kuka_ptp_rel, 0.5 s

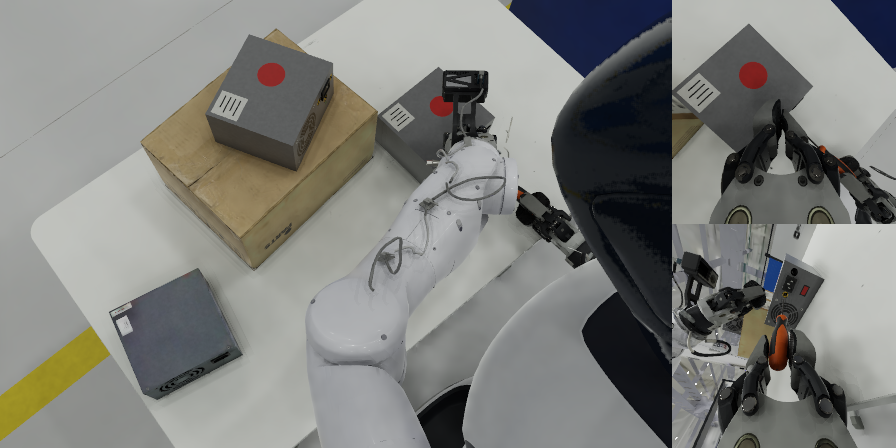R joints -121 -79 93 -80 -20 -49 -19, 258 -303 62, 100 2 0, 1 -37 -93, 24. L joints 20 -111 16 -51 0 28 -16, 406 -293 117, 44 -58 -68, -71 -69 12, 0. Camera 145 224 1082, 27 -23 -93, -66 -76 0

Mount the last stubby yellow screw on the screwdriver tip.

R: PTP_REL {A1 -0.14, A2 -1.70, A3 2.08, A4 -0.38, A5 -23.69, A6 7.90, A7 -14.29}
R: GRIP(0.0)
L: PTP_REL {A1 -0.63, A2 9.55, A3 -1.39, A4 -20.78, A5 1.09, A6 14.47, A7 -5.66}
L: GRIP(28.0)
